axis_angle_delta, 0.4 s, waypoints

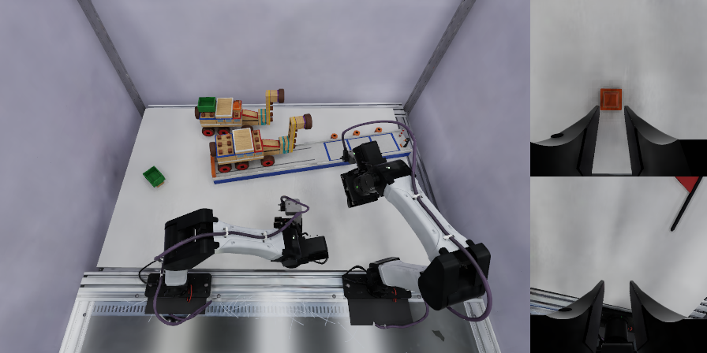R 226 -242 136, 33 9 -94, 28 -96 1, 29. L 154 -35 59, 77 0 -64, 2 -100 2, 29. Camera -173 15 960, 51 2 -86, 1 -100 -2

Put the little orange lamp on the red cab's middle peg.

right position: 0.0 0.0 0.0; gripper: 3.0
left position: 1.3 0.3 -2.4; rotation: -0.26 0.28 -0.93 0.7; gripper: 2.9
